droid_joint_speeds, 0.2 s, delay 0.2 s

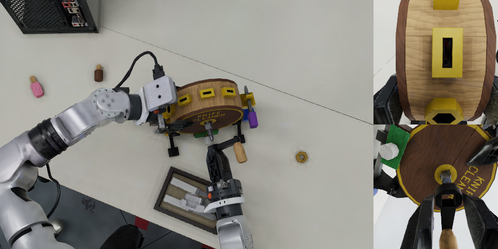R joints -31 -46 65 -25 -81 37 10, 313 -17 131, 84 54 0, -26 41 88, 26. L joints -66 66 -49 0 -66 33 -27, 370 70 155, 47 -72 -51, -84 -55 -1, 62. Camera 105 -38 942, 28 11 -95, 37 -93 0

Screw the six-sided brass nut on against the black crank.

[-0.03, 0.14, -0.01, 0.11, -0.05, 0.05, 0.04, 1.00, 0.00, 0.00, 0.00, 0.00, 0.00, 0.00, 0.00, 0.74]
